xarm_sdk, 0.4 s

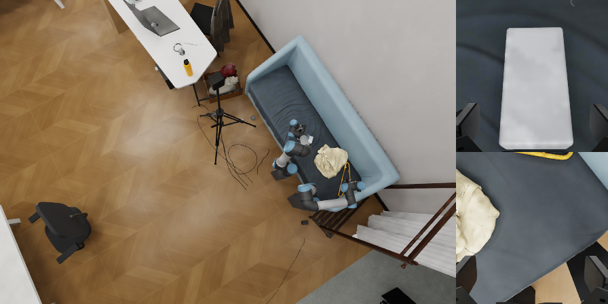R 329 -205 826, 1 1 -100, -66 -75 -2, 85. L 373 480 599, 39 -50 -78, -79 -61 0, 85. Camera -713 368 3077, 9 15 -98, 86 -52 0
right.set_servo_cartesian([329.4, -205.1, 826.1, -179.0, -0.2, -41.3])
right.set_gripper_position(849)
left.set_servo_cartesian([373.3, 479.7, 599.4, -179.7, -39.1, -52.4])
left.set_gripper_position(848)

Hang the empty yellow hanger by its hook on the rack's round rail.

right.set_servo_cartesian([357.6, -213.5, 805.5, -179.0, -0.2, -33.5])
left.set_servo_cartesian([374.0, 479.9, 599.9, -179.8, -39.0, -52.3])
left.set_gripper_position(850)
